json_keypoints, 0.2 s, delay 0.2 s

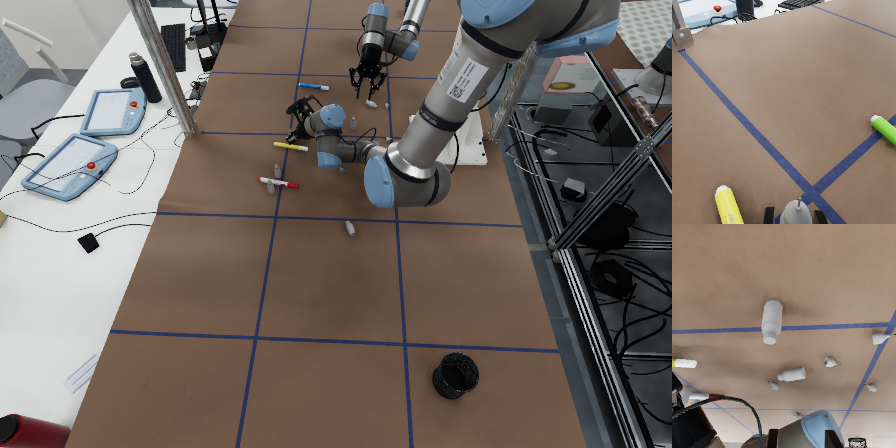R 321 -55 150, 15 80 -59, -99 16 -4, 40. L 588 24 21, 54 -46 -70, -65 -76 0, 34. Camera 383 1114 1006, 2 -57 -82, -100 -3 0
{"right": {"points": [303.3, -150.2, 220.6, 350.9, -59.4, 151.3, 291.6, -50.0, 149.0]}, "left": {"points": [523.0, 79.5, 105.4, 569.9, 3.3, 20.9, 605.4, 44.4, 21.1]}}

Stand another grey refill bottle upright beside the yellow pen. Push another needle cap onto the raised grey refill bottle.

{"right": {"points": [287.7, -159.4, 221.2, 333.0, -79.9, 138.1, 274.0, -71.6, 135.2]}, "left": {"points": [523.2, 79.7, 117.3, 570.0, 3.4, 32.8, 605.7, 44.6, 32.9]}}
